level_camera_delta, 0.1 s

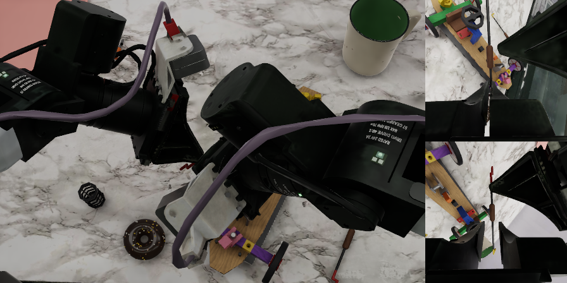R 7 477 216, -47 81 35, -58 -59 57, 24. L -46 509 219, 84 54 2, 31 -44 -84, 3. Camera 697, -5 91 41, 100 5 0

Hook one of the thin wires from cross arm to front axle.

R496513507500499502501 L500500500500500500497
